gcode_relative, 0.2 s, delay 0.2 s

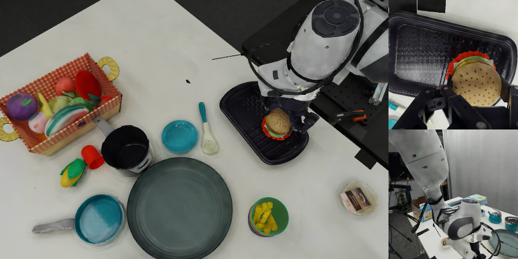R 359 -7 79, -2 0 -100, -10 99 0, 63. Camera 764 124 756, -30 -34 -89, -76 65 1

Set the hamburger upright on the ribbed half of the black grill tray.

G91 G1 X0.0 Y0.3 Z-6.6 A0.0 B0.0 C0.0 S49.6
